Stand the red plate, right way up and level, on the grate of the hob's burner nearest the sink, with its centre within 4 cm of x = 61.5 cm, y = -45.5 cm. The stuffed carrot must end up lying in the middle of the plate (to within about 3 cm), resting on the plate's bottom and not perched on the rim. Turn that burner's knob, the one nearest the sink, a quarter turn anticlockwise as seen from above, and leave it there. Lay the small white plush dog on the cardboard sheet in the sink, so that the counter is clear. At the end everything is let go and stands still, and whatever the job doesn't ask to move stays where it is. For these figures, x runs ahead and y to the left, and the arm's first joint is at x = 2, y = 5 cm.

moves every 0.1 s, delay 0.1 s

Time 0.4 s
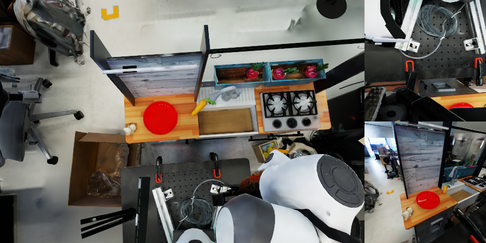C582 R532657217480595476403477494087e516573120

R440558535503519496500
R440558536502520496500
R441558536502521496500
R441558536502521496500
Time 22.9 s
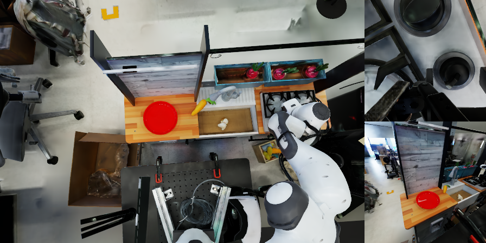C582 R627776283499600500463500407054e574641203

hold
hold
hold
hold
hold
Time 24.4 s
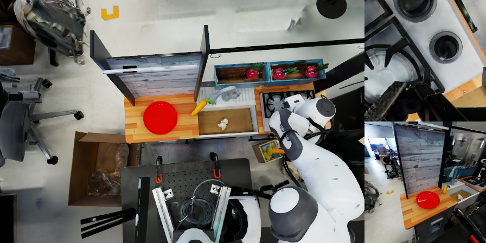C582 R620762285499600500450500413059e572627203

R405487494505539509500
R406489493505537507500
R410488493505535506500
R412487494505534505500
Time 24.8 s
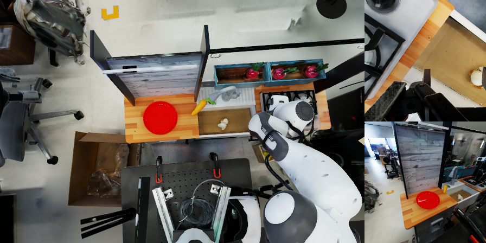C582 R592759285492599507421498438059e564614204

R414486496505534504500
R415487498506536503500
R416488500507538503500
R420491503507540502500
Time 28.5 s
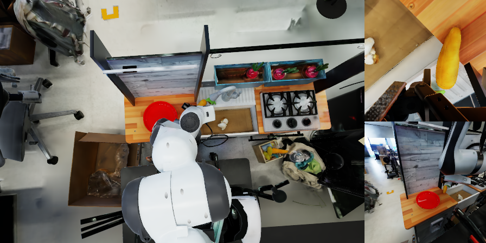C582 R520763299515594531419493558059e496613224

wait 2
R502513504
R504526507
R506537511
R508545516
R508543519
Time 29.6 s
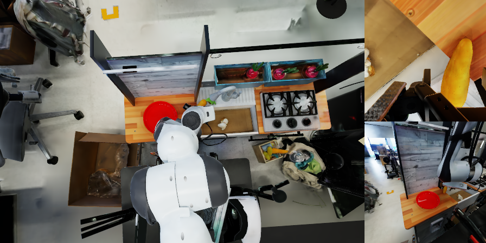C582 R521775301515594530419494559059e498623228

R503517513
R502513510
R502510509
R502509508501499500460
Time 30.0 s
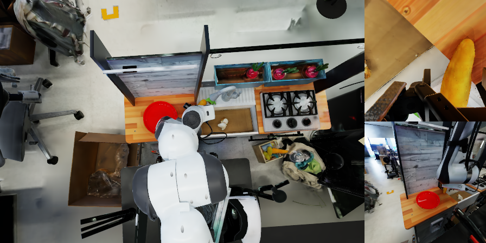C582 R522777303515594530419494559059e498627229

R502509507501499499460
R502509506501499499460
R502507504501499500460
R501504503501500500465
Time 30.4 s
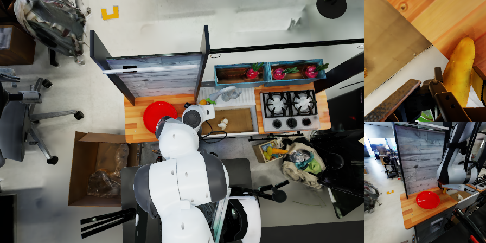C582 R522779304514594531419494558031e499628230

R501501502501501500474
R500499501500501500478
R499499499500501500478
R499499499500501500478
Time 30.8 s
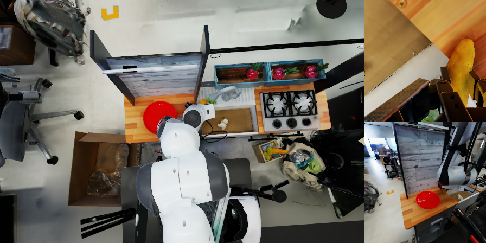C582 R522780305515594531418493557023e500630230

hold
hold
hold
hold
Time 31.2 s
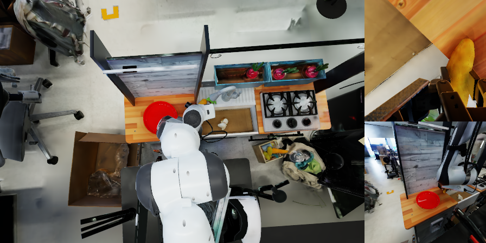C582 R522780305514594531419493558023e499630230

hold
hold
hold
hold
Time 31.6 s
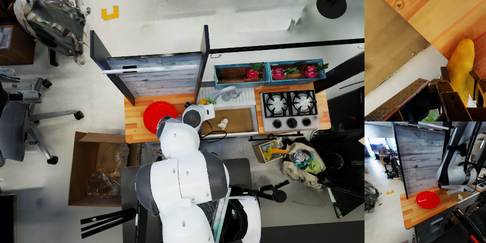C582 R522780305514594531419493558023e499630230

R501499498
R502499498
R502499498
R502499498
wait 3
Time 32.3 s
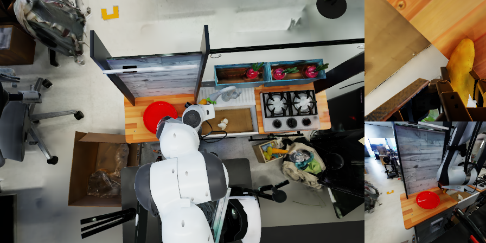C582 R522780305515594531419493558023e499629230

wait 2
R497486493
R495472486
R482461476500492500490
R469454468500485501490
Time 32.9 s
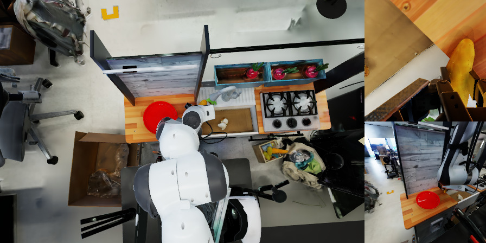C582 R522777303515594532418494558023e499627229

R451458463499472501490
R440464461499463501490
R430474464499459501490
R425482469499458501490
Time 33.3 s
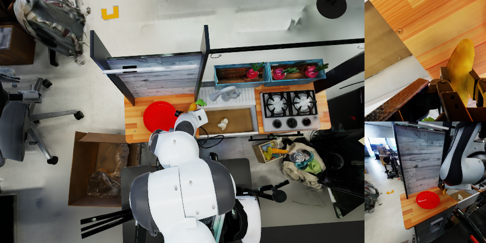C582 R507768294507594534407494535023e500616225

R423490476500459500490
R423495483501459500490
R436497489501465500490
R449498494502471499490
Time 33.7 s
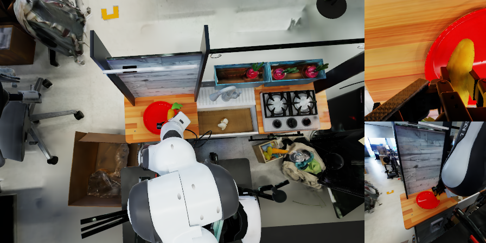C582 R483766285491594532400492496022e500611223

R470498500502481499490
R485499503501488499490
R495500505501493499490
R499500506501496499490
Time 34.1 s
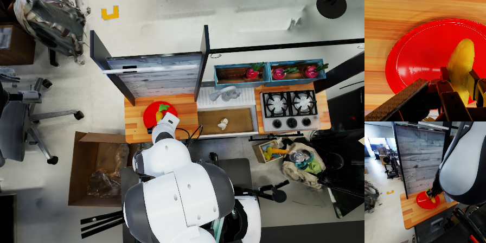C582 R473766283486594531403493478022e498611223

R500500506501497500490
R500500506501497500490
R500500506
R499500506
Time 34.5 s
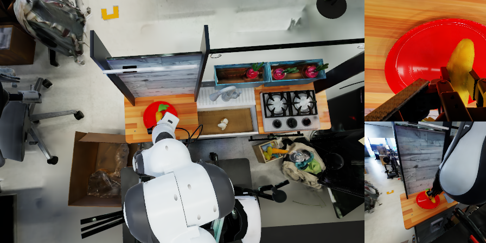C582 R473766283486594531403493476022e498611223

R499500505
R499501503
R499502501
R499502500
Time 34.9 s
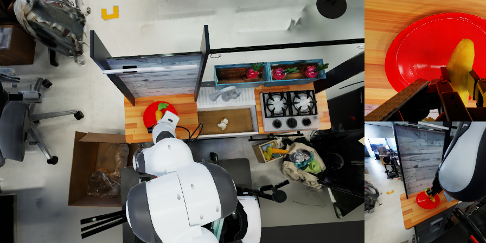C582 R473765284485594532403493475022e499611223

R499502500
hold
hold
hold
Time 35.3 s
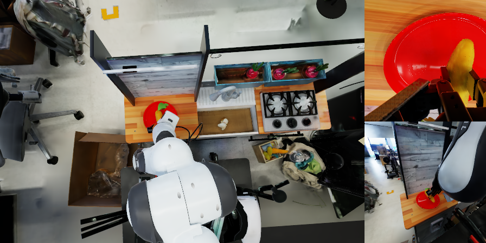C582 R473766284485594532404493475022e500612224

hold
R497511503
R494522506
R492528507
R491531508
R493529507
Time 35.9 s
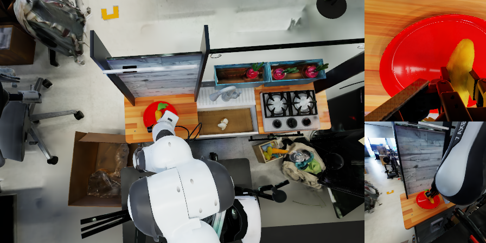C582 R472770285484594531403492475022e499616225

R494526507
R497517506
R498510505
R500504504
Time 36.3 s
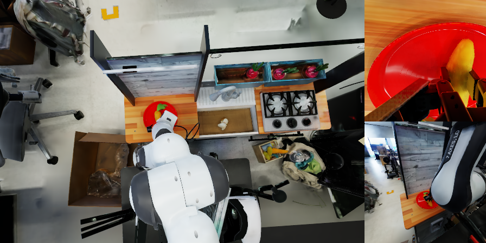C582 R470777286484594530403491475022e498623228

R500500503
R500500502502500498534
R500500502502500498534
R501500502502500498534
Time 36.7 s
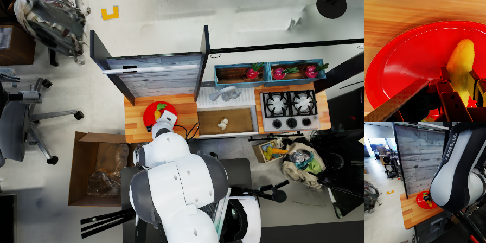C582 R470778286484594530404492475027e498623228

R501500501501500499525
R502500501501500499516
R502500501500501500506
R502500501
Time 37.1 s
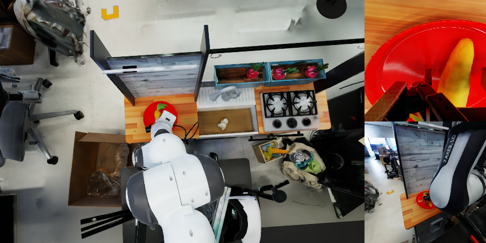C582 R470778287485594531404493475057e496624228

hold
hold
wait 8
R499487499497500498500
R499475499495500495500
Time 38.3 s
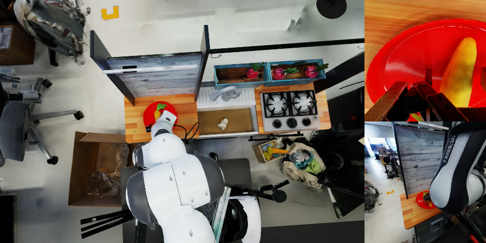C582 R470778287486594531403494475056e495623227

R490460498491500488466
R481446498489499481466
R466453496490499477470
R459461496494500479480
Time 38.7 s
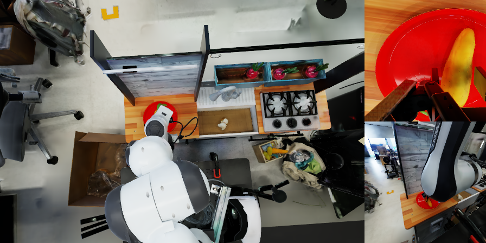C582 R469771288497597522403503475038e483617220

R452476495496501474490
R457493496496503470500
R459504502497504466500
R467514508499502469500
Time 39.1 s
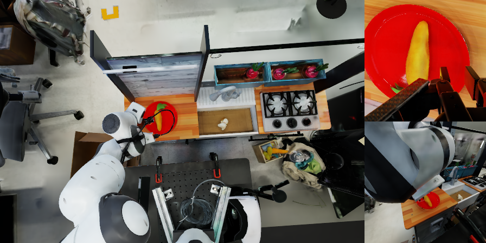C582 R453763283521597514406524475023e457615201

R479522512501501472500
R496520515502501481500
R507514517503501488500
R511505517502501493500
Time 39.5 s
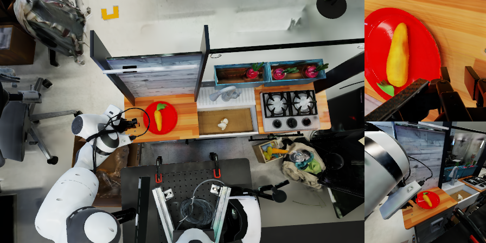C582 R443768282542590512414544475023e444629192

R511497513501500495500
R507494509501500496500
R506494506500500497500
R505496504
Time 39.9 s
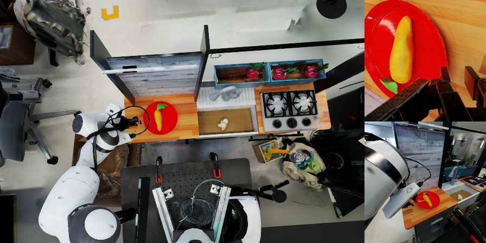C582 R445769285546588513415548476023e443633193

R503499502
R502500501
hold
R499501498
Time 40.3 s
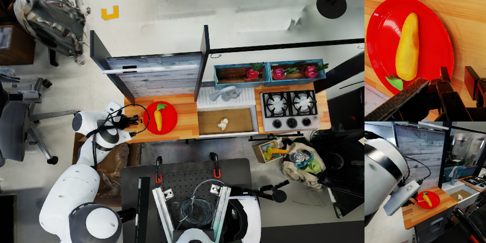C582 R446768286547587513416549476023e444633193

R499501498
R499501498
R499501498
R499501498
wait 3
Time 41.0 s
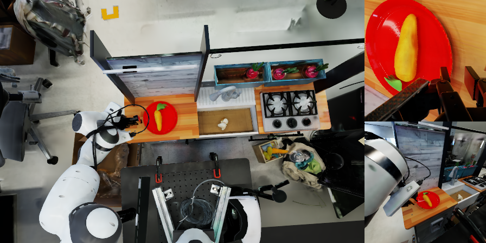C582 R446768285547587513416549476023e444633194

hold
R505510501
R510519502
R512523503
R510523506
R507519508
R503516508
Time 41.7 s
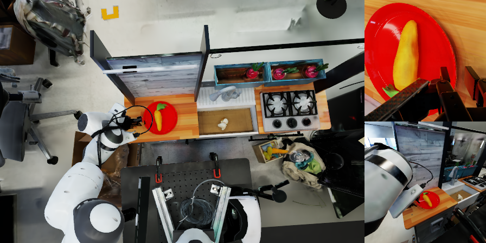C582 R449773285548587511416549476023e444636195

R502514508
R502514507
R501511506
R499508506
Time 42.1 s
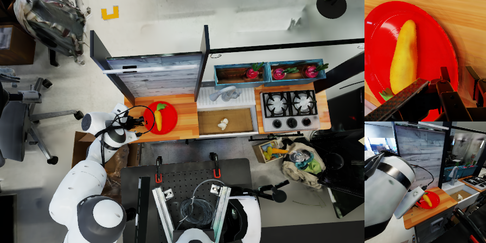C582 R451776285548587511416549476023e445638196

R498505506
R497504506
R497503505
R498503505
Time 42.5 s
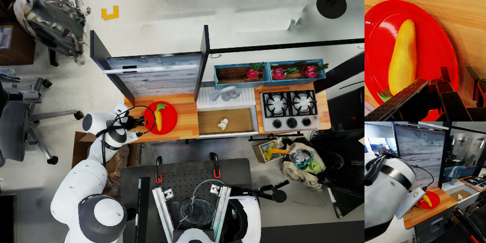C582 R451777286548587511416549476023e445639197

R499503504502500501478
R499503503501500501478
R500502501501500500481
R499501500500500500491
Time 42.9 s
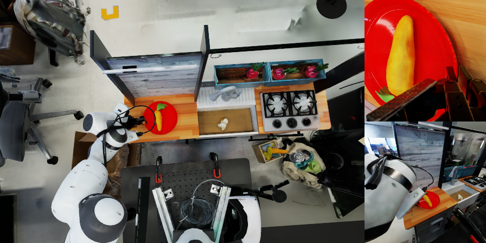C582 R451778287547587513416549476006e445640197

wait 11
R502487497
R504475494
R520465489500499500498
R536456484
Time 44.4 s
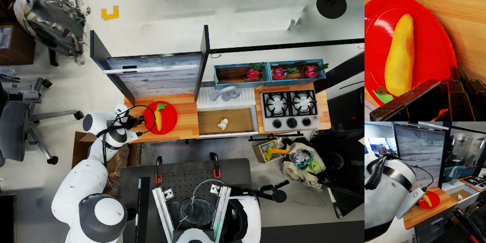C582 R451777287547587513416549477003e445639197

R557451477499498500498
R572449471498496500498
R583451469498495500498
R587454467497495500498
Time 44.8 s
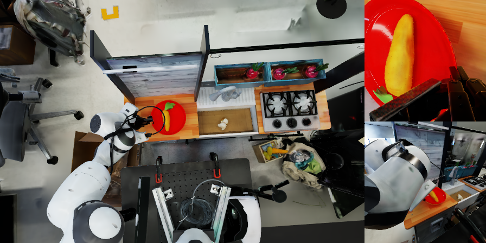C582 R465768285547587515416550478003e446629195

R588460468497495501498
R587467471497495501498
R587473476497495502498
R587478480497494502498
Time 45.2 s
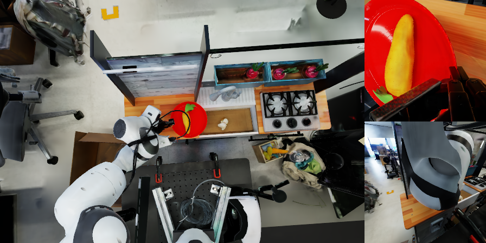C582 R491760281549586516417551477003e451618196

R587481483497494503498
R585482485497494503498
R584482486497495503498
R582482487497495503498
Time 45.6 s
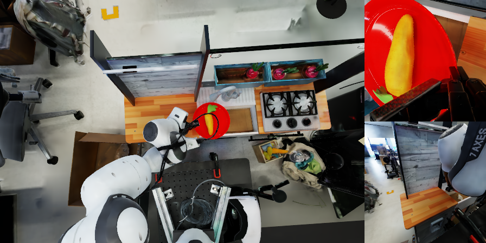C582 R519757279549586516418551475003e460614205

R580483489497494503498
R579484492498494503498
R579486497498494503498
R579488502498494503498
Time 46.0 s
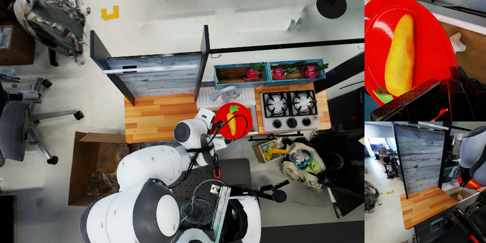C582 R546755278548586516418551473003e475613215

R577492510498494503498
R574495519499494503498
R571500528500494503498
R571504535500493502498
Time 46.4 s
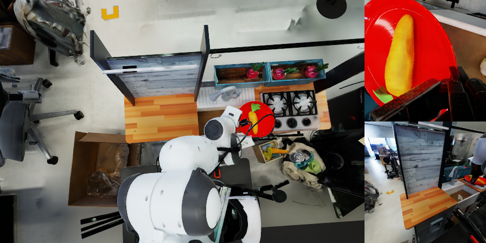C582 R572754280547587516418550471003e494613223

R570509540500493502498
R571513543499493501498
R567516542498494500498
R563517541498494500498
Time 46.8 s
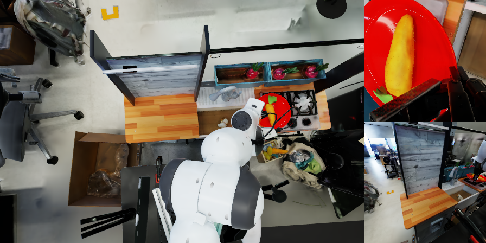C582 R594756290545587518418549470003e515618227

R545524532499494500498
R529530524499494500498
R513530515498495499498
R503527510498495499498
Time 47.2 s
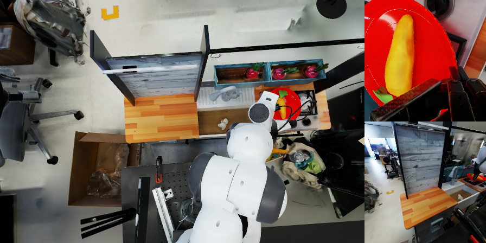C582 R609762298544588519418548469003e530627228

R499520507498495499498
R499515506499496499498
R500507504
R501502503
